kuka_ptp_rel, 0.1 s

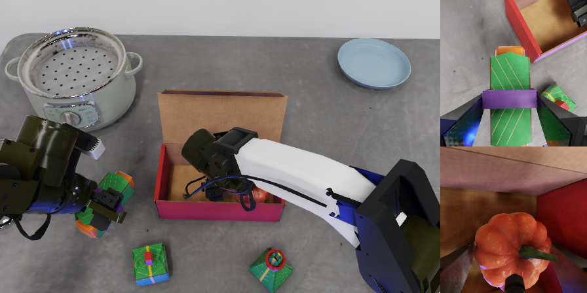R joints 44 121 93 -58 29 44, 356 -68 35, 34 -30 -89, -3 -95 31, 80. L joints -20 70 61 -55 3 8, 267 197 155, 37 -20 -91, -47 -88 0, 53. Camera 1 9 689, 57 -1 -82, -1 -100 1

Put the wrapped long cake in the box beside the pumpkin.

R: PTP_REL {A1 -0.08, A2 -0.02, A3 0.19, A4 -0.26, A5 0.04, A6 0.46}
R: GRIP(88.2)
L: GRIP(11.4)
